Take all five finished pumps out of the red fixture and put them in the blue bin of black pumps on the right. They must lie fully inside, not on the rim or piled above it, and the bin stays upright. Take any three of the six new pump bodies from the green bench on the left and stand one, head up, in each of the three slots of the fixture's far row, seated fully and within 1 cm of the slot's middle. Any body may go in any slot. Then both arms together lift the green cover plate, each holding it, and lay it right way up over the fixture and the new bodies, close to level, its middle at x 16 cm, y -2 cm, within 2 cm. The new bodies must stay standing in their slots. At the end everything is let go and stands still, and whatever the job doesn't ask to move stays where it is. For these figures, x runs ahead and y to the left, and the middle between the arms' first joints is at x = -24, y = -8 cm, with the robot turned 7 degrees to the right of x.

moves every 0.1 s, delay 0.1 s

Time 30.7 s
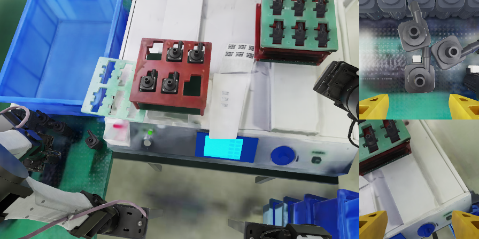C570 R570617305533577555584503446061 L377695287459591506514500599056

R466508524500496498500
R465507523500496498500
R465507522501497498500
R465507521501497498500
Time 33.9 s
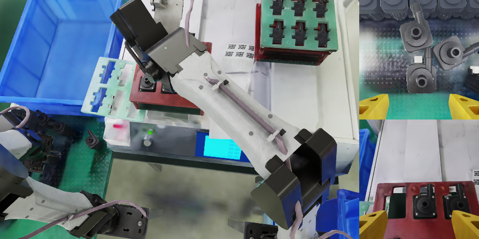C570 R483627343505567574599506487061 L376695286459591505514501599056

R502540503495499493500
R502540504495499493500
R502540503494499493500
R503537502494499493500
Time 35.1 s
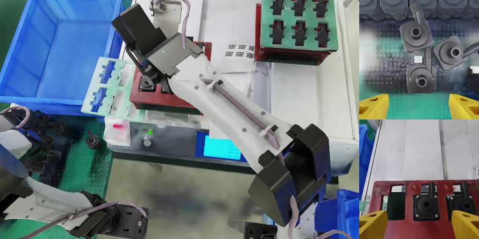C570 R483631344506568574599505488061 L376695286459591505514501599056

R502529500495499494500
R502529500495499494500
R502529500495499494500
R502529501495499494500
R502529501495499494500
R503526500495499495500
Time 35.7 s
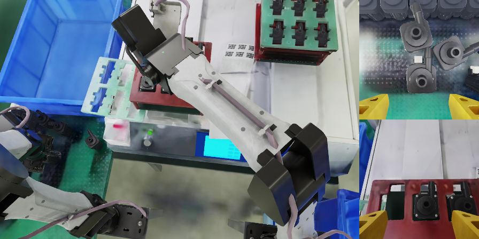C570 R483632344506568573599504488061 L376695286459591505514501599056

R503522500496500496500
R503520500497500496500
R503520500497500496500
R503520500497500496500
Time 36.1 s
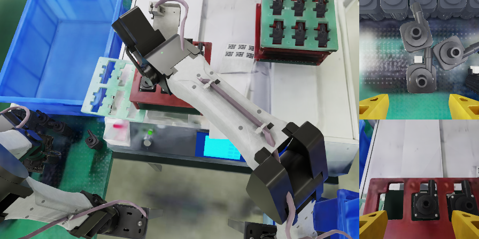C570 R483634343506569572599503488061 L376695286459591505514501599056

R503519500497500496500
R503518500497500496500
R502516500497500497500
R502513500498500497500
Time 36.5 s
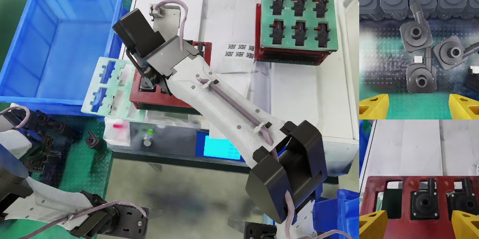C570 R483635343507569572599502488061 L376695286459591505514501599056

R502513500498500497500
R502513500498500497500
R504520503498501497488 L493502507501498501493
R505528506498503497488 L486504513502495503493
R506532509497503497493 L484510514502494503500
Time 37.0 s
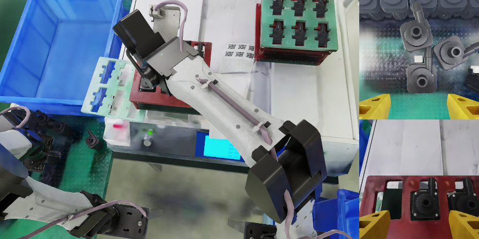C570 R482637344507569572599502488053 L377696286459591505514501599052

R508531510498504498500 L482512514503493504500
R508527510499504499500 L484513511503495503500
R508524509499503499500 L486513509502496503500
R506519506 L487508508502497503500
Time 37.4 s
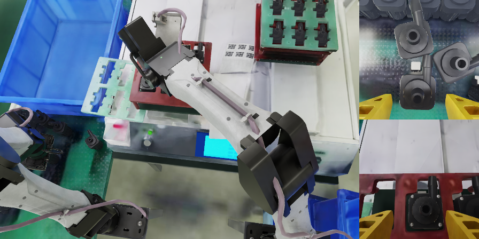C570 R483645347509570571599501486049 L374701288459591503509501600050

R506515504 L490504505501498503500
R505512503 L492503503501498502500
R504511503 L494503502
R505512503 L496505501500498501500
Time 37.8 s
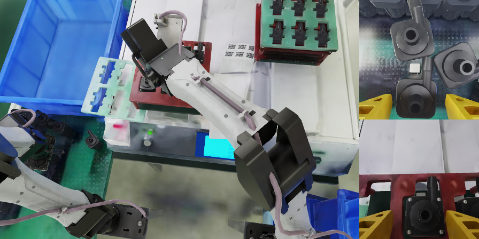C570 R484647348509570571599501486049 L374704288459591503509501600050

R505513503 L497505499
R505513503 L498507498499498500500
R504513502 L498505498
R504512501 L498504498
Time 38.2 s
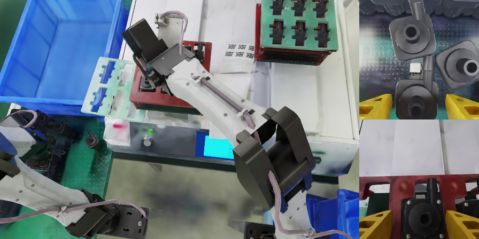C570 R484648348510570571599501485049 L374705288459591502509501600050

R504512501 L497502499
R504512501 L497502499
R504512500 L497502499
R504512500 L497502499
R504512500 L497502499
R504512500 L497501499
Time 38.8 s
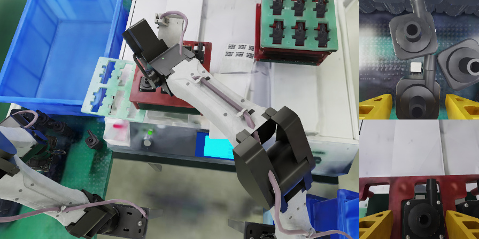C570 R484648349510569571599501485049 L374706287460591502508502600050

R503511501 L497500500
R503508501 L498500500
R503507501 L498500501
R503507501 L498500501
R503507501 L498499501
R502507501 L498499501
R502507501 L498499501
R502507500 L498499501
R502507500 L498499501
R502507500 L498499501
R502507500 L498499501
R502507500 L498499501
R502507500 L498499501
R502507500 L498499501
R501507500 L498499501
R501507500 L498499501
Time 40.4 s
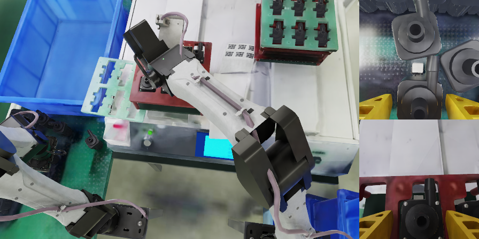C570 R484649349511569571599501485049 L374706287459591501507502600050

R501507499
R501507499 L498499501
R501507499498500499460 L499499501501500501460
R501507499498500499460 L499499501501501501460
R499506498498499500461 L500500501500501500461
R499506498498499499461 L501501499500501499461
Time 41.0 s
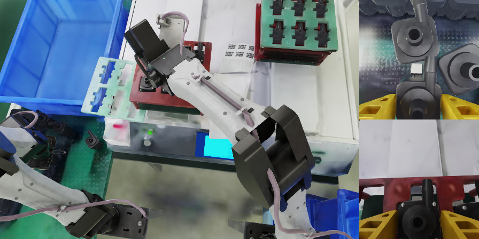C570 R485649349511569571599501484039 L373706288458591502507501600040

R499506498498499499461 L501501500500500499461
R499506498 L502501500
R499506498 L502500501
R498492500500499501490
R496477502501499502490
R495470503502499503490
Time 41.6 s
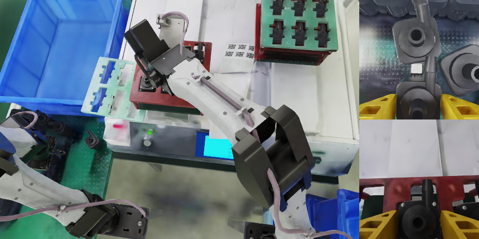C570 R485649349511570571599500484039 L373706287458591502507501600040

R494457504504499503490 L498489504501501501490
R495445504505500504490 L495479507502501503490
R495434505507500504490 L490466512504501504490
R495428505508501505490 L485454517506501506490
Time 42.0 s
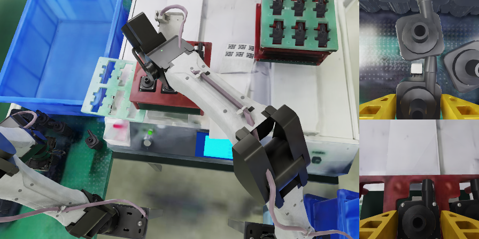C570 R485646348512573567599497485039 L374705286460592500507503600040

R496421496510501506490 L486449517507503507490
R497418487511501507490 L491450513506504506490
R504429478510501506490 L499451507503507504490
R512435472509503505490 L502449507503511503490
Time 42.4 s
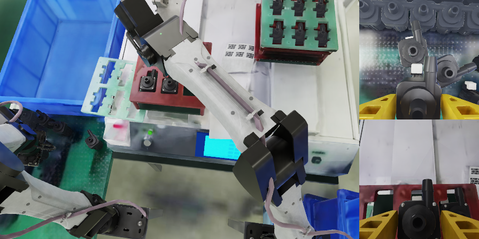C570 R486634348512573567599498485040 L372693288457590503507500600040

R518439464507503504490 L502446509504513504490
R514443470508503504490 L500454511505512504490
R521450477509504506490 L504456511504513504490
R531456479509506506490 L511457509503515503490
